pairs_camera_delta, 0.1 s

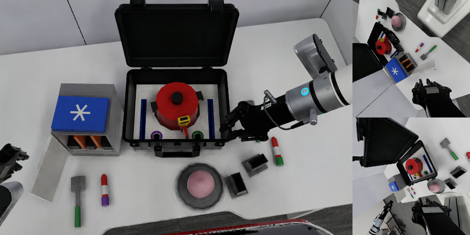R 108 26 620, -70 34 63, 66 65 38, 21. L -323 90 631, 8 -3 100, -56 82 7, 22. Camera 827, 0 -42 -91

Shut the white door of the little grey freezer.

R: position x=+0 y=+0 z=+0 rotation rx=+0.0 ry=+0.0 rz=+0.1 grip=+1 | L: position x=-18 y=+18 z=+12 rotation rx=-13.4 ry=+0.6 rz=-11.9 grip=+1
